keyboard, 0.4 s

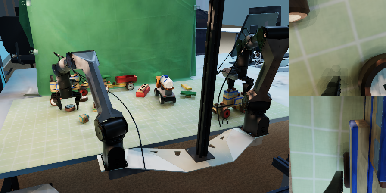R 450 388 1072, 1 100 1, -43 0 90, 83. L -384 479 1099, -1 97 26, 100 0 4, 77. Camera 499, 0 36 93, 100 0 0

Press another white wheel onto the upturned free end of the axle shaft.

R> x1
